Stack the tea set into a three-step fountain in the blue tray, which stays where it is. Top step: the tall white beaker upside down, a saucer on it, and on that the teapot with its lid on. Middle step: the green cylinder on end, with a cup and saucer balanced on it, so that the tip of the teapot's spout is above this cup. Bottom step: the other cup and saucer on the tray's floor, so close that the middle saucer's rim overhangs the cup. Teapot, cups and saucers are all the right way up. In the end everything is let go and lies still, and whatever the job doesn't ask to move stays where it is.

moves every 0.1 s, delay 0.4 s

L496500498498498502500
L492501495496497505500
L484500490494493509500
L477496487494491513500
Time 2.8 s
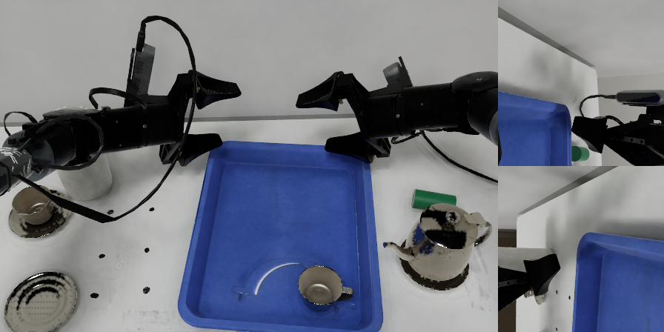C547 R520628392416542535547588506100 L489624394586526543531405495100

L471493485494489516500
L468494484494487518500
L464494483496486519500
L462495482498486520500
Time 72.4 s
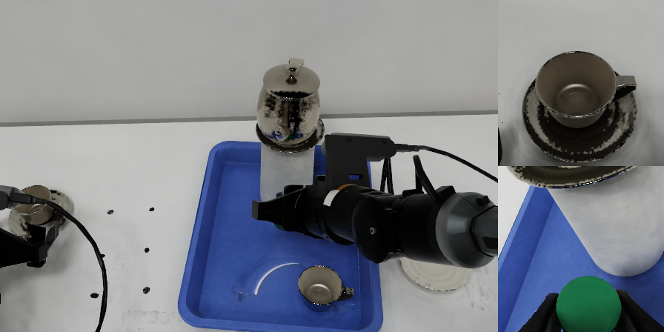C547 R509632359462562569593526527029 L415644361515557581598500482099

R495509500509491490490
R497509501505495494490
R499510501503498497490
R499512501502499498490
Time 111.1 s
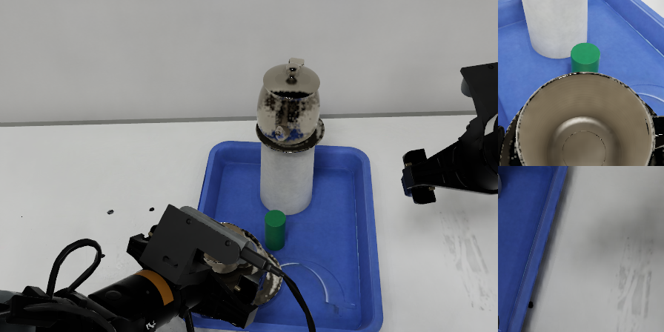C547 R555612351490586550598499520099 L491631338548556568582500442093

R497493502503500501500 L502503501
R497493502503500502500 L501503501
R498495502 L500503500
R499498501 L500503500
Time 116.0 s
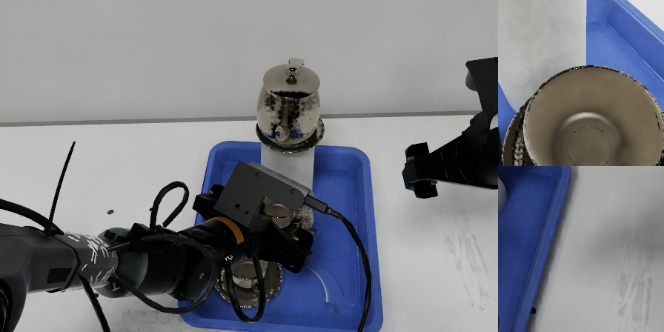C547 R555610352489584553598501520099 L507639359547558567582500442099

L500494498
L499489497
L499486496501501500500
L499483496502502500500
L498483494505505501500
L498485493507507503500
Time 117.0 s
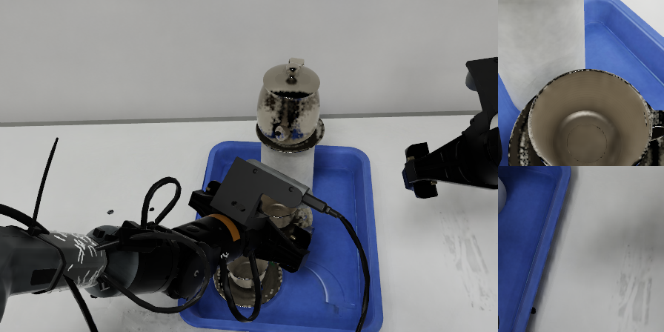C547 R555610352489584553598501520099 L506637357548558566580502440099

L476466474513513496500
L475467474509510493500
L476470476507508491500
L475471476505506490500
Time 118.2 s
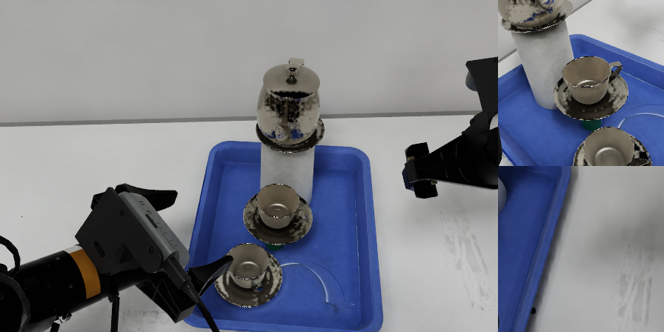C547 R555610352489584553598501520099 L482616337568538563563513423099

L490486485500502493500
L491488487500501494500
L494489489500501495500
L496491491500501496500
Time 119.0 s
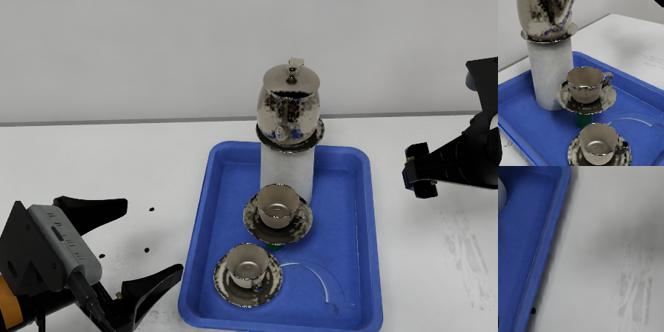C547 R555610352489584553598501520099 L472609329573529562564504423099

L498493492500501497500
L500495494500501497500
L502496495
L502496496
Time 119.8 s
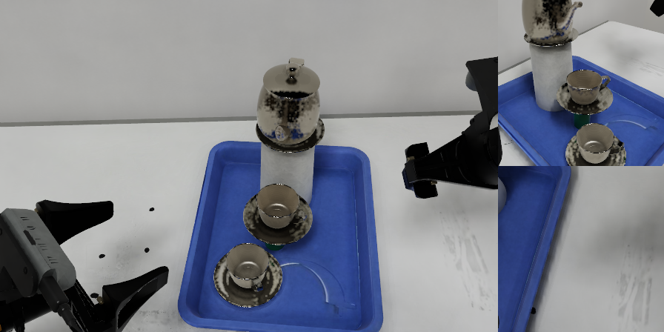C547 R555610352489584553598501520099 L469607327574527562564501424099

hold
hold
hold
hold
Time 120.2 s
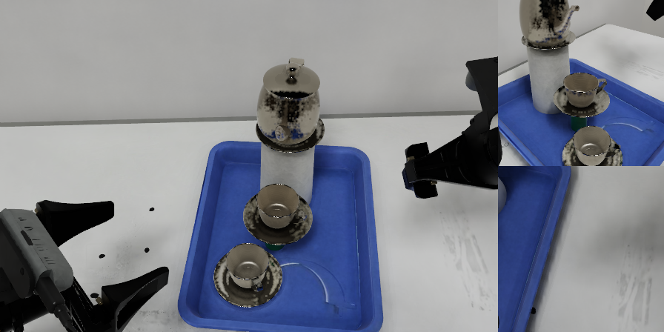C547 R555610352489584553598501520099 L469606326574525562564500423099

hold
hold
hold
hold
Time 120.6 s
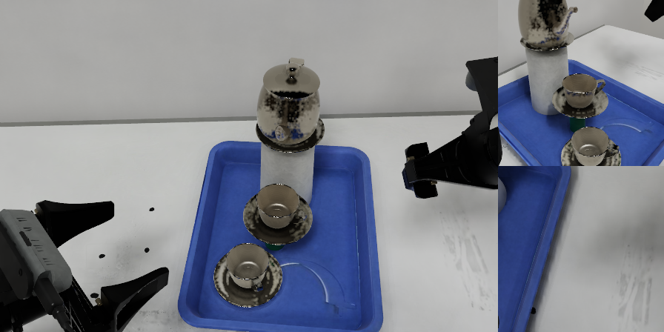C547 R555610352489584553598501520099 L469606326575525562564500423099

hold
hold
hold
hold
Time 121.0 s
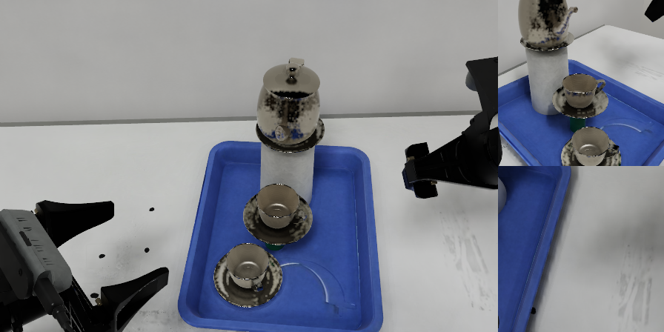C547 R555610352489584553598501520099 L469606326575525562564500423099

hold
hold
hold
hold
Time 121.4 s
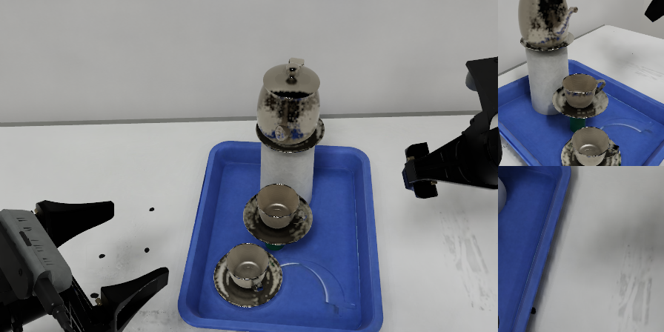C547 R555610352489584553598501520099 L469606326575525562564500423099

done
